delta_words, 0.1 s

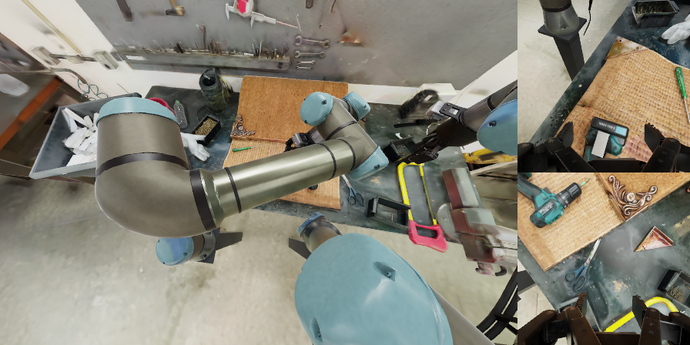R 494 454 242, 3 100 6, 69 -7 72, 60. L 92 567 268, -51 84 -16, -28 1 96, 88. Camera 765, -5 92 38, 100 5 0

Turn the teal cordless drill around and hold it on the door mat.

R right 3 down 2 cw 3 close 1 L right 48 down 34 near 5 tipnear 4 cw 5 tipleft 3
